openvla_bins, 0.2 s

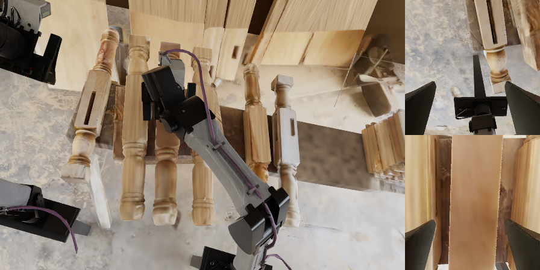R -101 -75 740, -18 -34 92, 98 -1 19, 87. L -387 -144 587, -6 -3 100, 95 32 6, 86. Camera 850, 21 -39 -90

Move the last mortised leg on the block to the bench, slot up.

107 124 125 134 127 129 255 128 128 128 128 128 128 255
